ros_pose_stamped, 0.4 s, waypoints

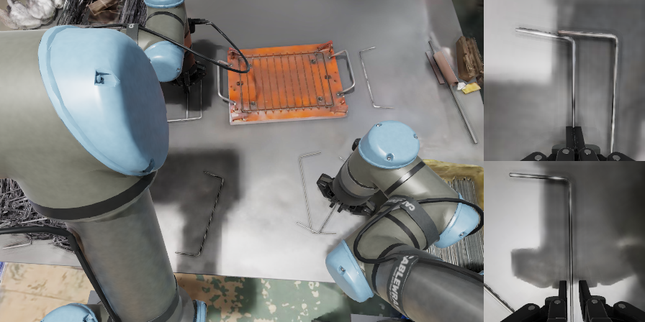R 311 -178 8, 0 0 -100, -51 -86 0, 16. L 616 227 13, 4 4 -100, 16 -99 -3, 3. Camera 78 4 750, 40 6 -91, 8 -100 -3
right_pose: {position: {x: 0.3107, y: -0.1780, z: 0.0083}, orientation: {x: 0.965, y: -0.262, z: -0.002, w: 0.001}}
right_gripper: {position: 0.0155}
left_pose: {position: {x: 0.6164, y: 0.2270, z: 0.0131}, orientation: {x: -0.997, y: -0.079, z: -0.021, w: 0.017}}
left_gripper: {position: 0.0027}

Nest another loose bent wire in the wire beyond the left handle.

right_pose: {position: {x: 0.3118, y: -0.1774, z: 0.0087}, orientation: {x: 0.965, y: -0.262, z: -0.001, w: -0.001}}
right_gripper: {position: 0.0002}
left_pose: {position: {x: 0.6166, y: 0.2265, z: 0.0128}, orientation: {x: -0.996, y: -0.079, z: -0.021, w: 0.018}}
left_gripper: {position: 0.0164}
